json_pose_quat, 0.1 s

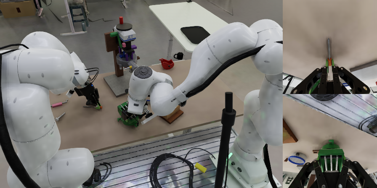R 296 78 52, 24 9 -97, -40 92 -1, 73. L 457 237 17, -12 -29 -95, 92 -39 0, 15. Camera -397 231 834, 72 -21 -66, -28 -96 0
{"right": {"position": [0.296, 0.078, 0.052], "rotation": [0.128, -0.204, 0.970, 0.021], "gripper": 0.073}, "left": {"position": [0.457, 0.237, 0.017], "rotation": [0.089, 0.822, 0.546, -0.134], "gripper": 0.015}}

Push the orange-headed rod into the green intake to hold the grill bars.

{"right": {"position": [0.298, 0.074, 0.053], "rotation": [0.124, -0.279, 0.952, 0.037], "gripper": 0.033}, "left": {"rotation": [0.089, 0.822, 0.546, -0.135], "gripper": 0.000}}
